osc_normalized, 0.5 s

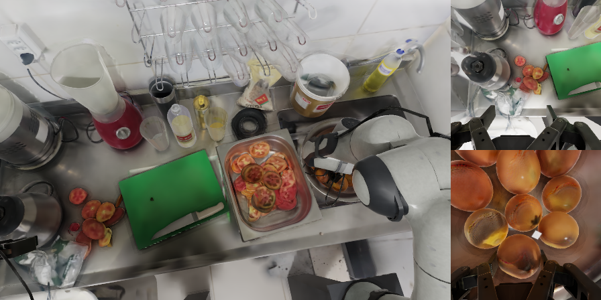R 462 -359 72, -24 1 -97, -84 -50 20, 67. L 313 552 567, 26 -1 -97, 0 -100 1, 88. Camera 222 97 1207, 35 -5 -94, -16 -99 0

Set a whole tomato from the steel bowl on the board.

[0.071, 0.030, 0.660, 0.000, 0.000, 0.000, -0.51, 0.000, 0.000, 0.000, 0.000, 0.000, 0.000, -0.99]
